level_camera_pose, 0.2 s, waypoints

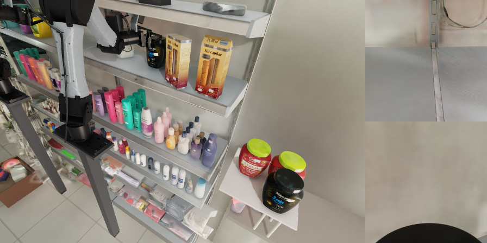R -119 194 918, 81 -7 58, 59 2 -81, 98. L -670 173 964, 50 18 85, 86 0 -50, 98. Camera 600, 5 60 80, 100 -8 0
R470548480581493558559502419098 L333543491550518585586500450098

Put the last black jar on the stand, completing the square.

R473553482581494559559499419098
